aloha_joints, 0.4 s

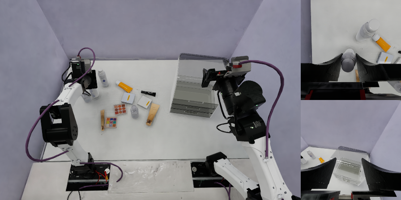R joints 19 47 68 -17 12 -3, 286 -248 438, 99 9 7, 9 -99 5, 86. L joints 4 100 72 -16 0 0, 461 339 117, 72 5 -69, 8 -100 0, 45. Camera -156 15 940, 52 -2 -85, -2 -100 1
[0.071, 1.746, 1.261, -0.279, 0.008, -0.003, 0.52, 0.323, 0.821, 1.193, -0.297, 0.212, -0.051, 1.00]

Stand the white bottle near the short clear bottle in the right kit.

[-0.255, 1.572, 1.161, -0.092, -0.047, -0.053, 0.00, 0.323, 0.821, 1.193, -0.297, 0.212, -0.051, 1.00]
